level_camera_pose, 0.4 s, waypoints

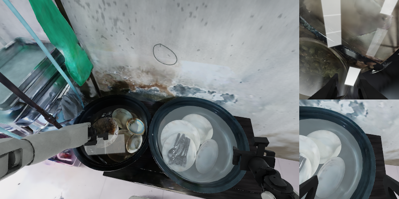R 403 624 184, 21 62 76, 98 -17 -13, 89. L -381 961 343, -21 97 9, 11 12 -99, 27. Base. Head 8 55. Camera 1723, 0 82 58, 100 0 0
R601656296521562576598483487089 L405740336479597509511512401027 B500500500 E500500

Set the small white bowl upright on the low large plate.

L405741336479597509511511401028
